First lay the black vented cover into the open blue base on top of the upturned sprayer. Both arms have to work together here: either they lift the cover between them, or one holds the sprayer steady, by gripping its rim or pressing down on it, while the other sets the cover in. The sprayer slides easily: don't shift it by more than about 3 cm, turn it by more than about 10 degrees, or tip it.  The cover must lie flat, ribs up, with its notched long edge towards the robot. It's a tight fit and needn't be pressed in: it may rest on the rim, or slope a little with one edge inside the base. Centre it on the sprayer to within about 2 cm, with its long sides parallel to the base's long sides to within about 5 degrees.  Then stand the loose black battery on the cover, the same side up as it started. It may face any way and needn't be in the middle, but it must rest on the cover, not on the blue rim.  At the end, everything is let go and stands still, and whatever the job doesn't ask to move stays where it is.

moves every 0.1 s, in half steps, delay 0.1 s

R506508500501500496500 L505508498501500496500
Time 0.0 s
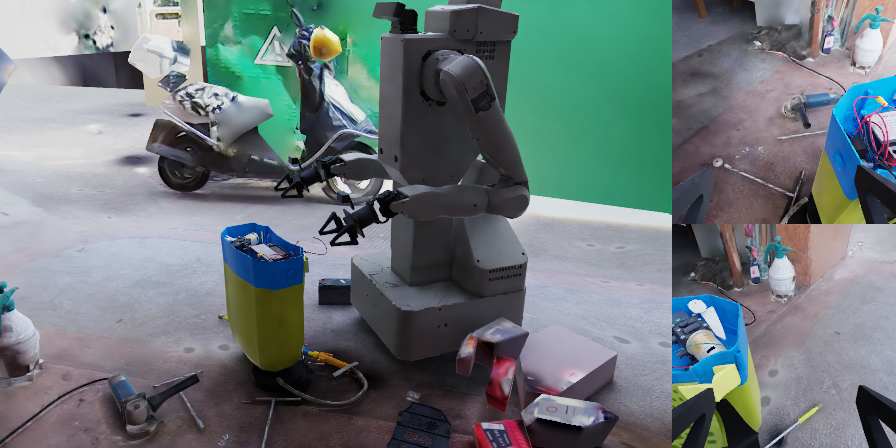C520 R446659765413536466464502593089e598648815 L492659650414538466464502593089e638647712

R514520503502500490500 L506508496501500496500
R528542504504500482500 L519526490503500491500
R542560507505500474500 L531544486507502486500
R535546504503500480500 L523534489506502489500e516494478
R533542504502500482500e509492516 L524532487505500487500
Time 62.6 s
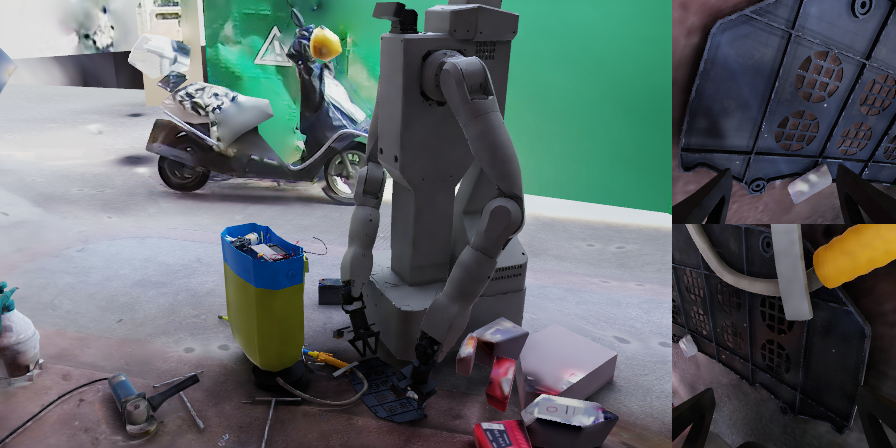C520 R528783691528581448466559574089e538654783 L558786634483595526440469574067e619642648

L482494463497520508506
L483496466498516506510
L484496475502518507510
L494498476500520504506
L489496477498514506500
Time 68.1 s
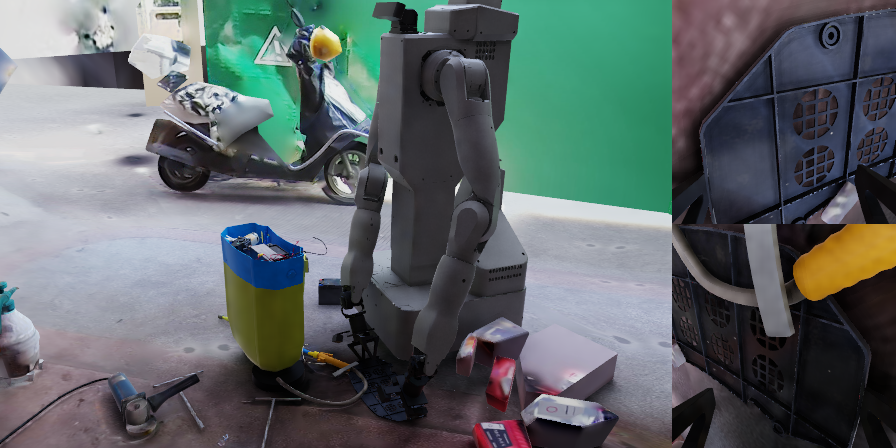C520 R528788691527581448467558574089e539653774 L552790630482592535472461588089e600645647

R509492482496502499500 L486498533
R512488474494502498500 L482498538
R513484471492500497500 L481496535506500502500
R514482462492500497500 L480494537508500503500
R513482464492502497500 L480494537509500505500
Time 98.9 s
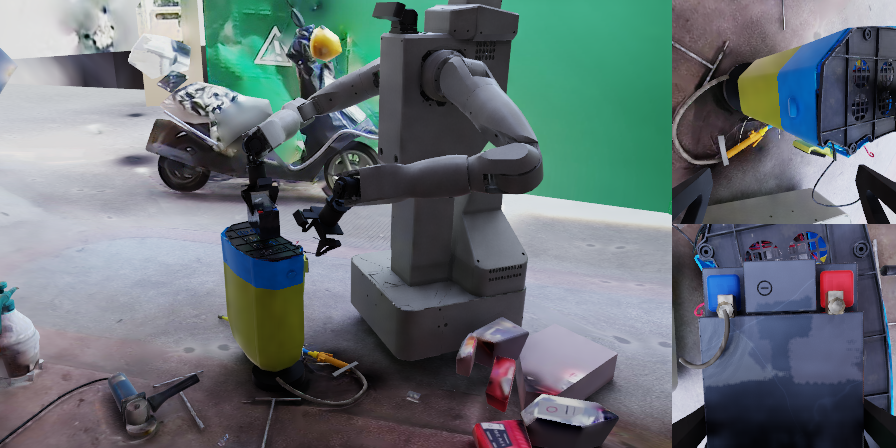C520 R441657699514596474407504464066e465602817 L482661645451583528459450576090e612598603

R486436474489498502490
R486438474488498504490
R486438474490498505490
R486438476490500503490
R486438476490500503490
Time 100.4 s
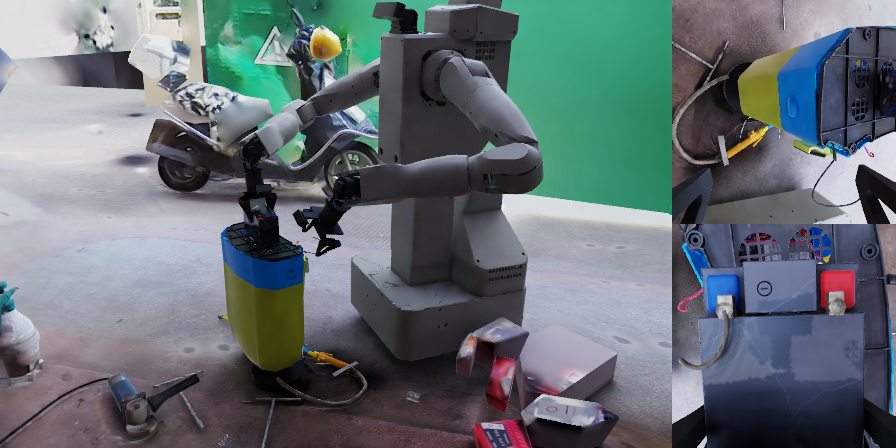C520 R439663698516595474410504457066e465603814 L482661645451583528459450576090e612598603

R495482485491500501490
R499490491493498502490
R500494496493498502490
R501500498
R501498496496500500525
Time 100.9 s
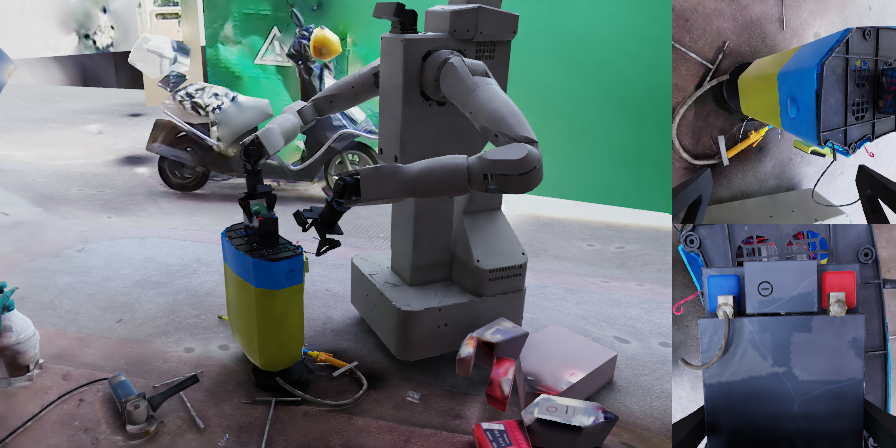C520 R439663697515595471410501456066e466604815 L482661645451583528459450576090e612598603

R500496496498500499525
R498494495500500500522
R499496497500500500505
R501496496
hold
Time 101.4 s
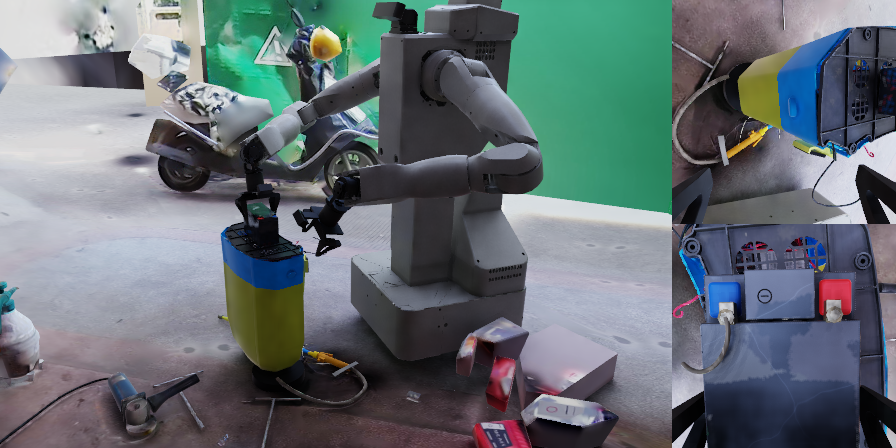C520 R439663697515594470410500456089e466604815 L482661645451583528459450576090e612598603

hold
R499490502
R499480504
R495460509
R491442514
R480434527
R474432535
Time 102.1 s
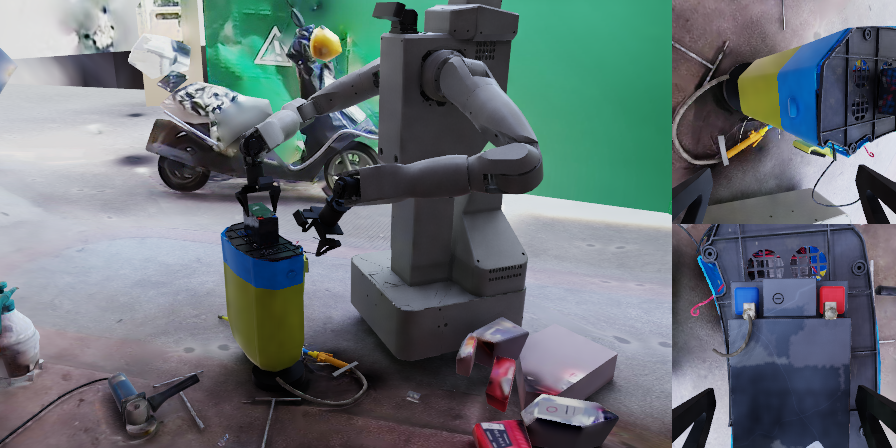C520 R439655698516594470411501455089e465601817 L482661645451583528459450576090e612598603

R469446548
R470464553
R473476550
R480482542
R486486533
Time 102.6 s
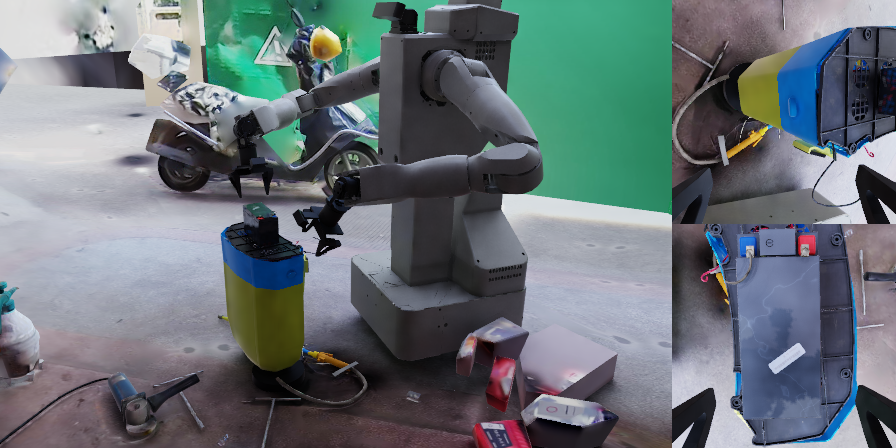C520 R433645708515594470410500456089e464594826 L482661645451583528459450576090e612598603

R488488526
R489488519
R490488516
R493490514
R493492514
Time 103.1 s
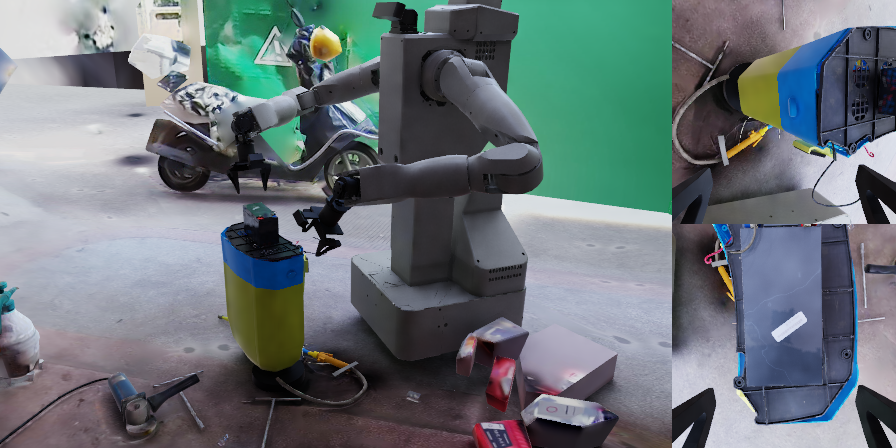C520 R431643714515594470410501456089e464593830 L482661645451583528459450576090e612598603

R493492514
R493490514
R495492509
R497494503
hold
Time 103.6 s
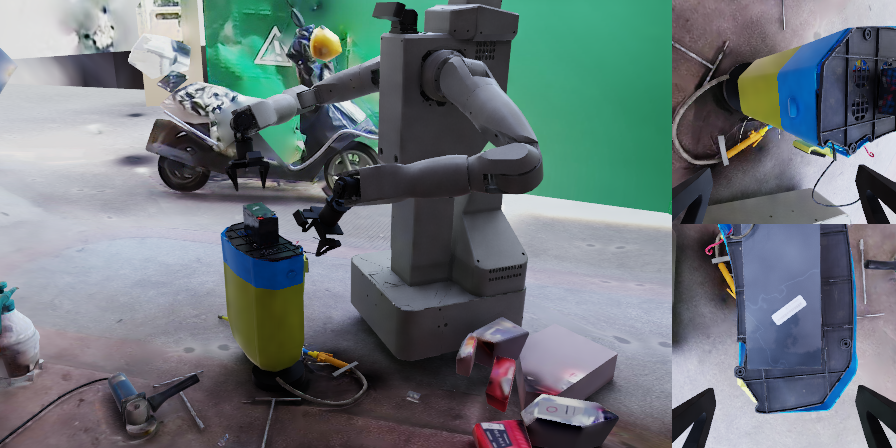C520 R429642716515594470410501456089e464592832 L482661645451583528459450576090e612598603

hold
hold
hold
hold
hold
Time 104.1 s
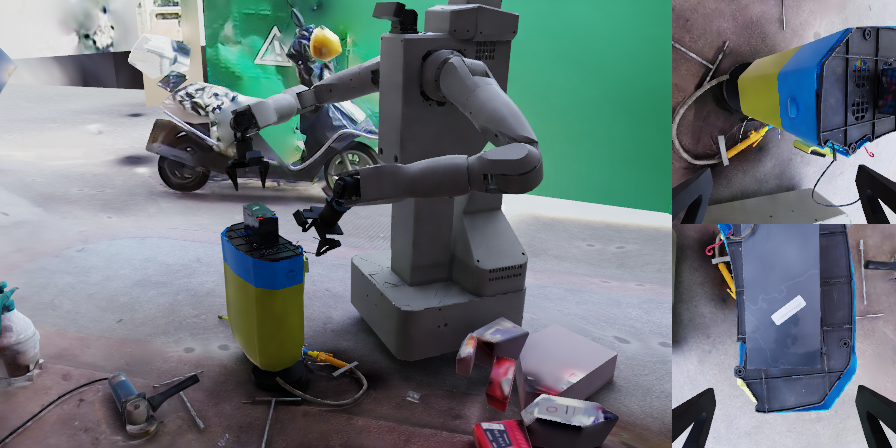C520 R429641716515594470410501456089e464591832 L482661645451583528459450576090e612598603

hold
hold
hold
hold
hold
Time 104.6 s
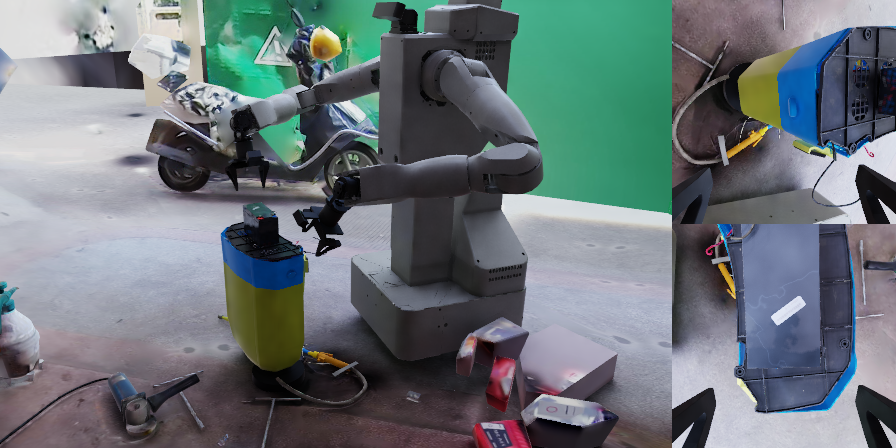C520 R429641716515594470410501456089e464591832 L482661645451583528459450576090e612598603

hold
hold
hold
hold
hold
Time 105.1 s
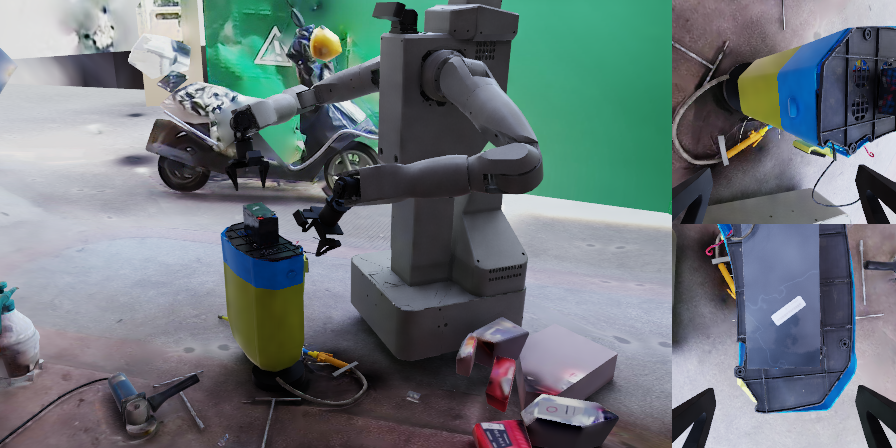C520 R429641716515594470410501456089e464591832 L482661645451583528459450576090e612598603

done
